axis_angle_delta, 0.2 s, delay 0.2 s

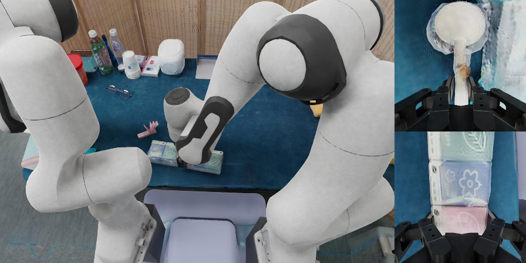R 251 94 28, 0 -3 -100, -100 8 0, 68. L 289 622 46, 1 0 -100, -99 13 -1, 23. Camera -200 -14 854, 57 8 -82, 12 -99 -1

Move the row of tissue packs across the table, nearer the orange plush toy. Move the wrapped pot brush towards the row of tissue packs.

right position: 0.0 0.5 0.3; rotation: 0.95 -0.31 0.03 1.3; gripper: 2.4
left position: 0.1 0.3 -0.7; rotation: 0.14 0.99 0.03 0.6; gripper: 0.0
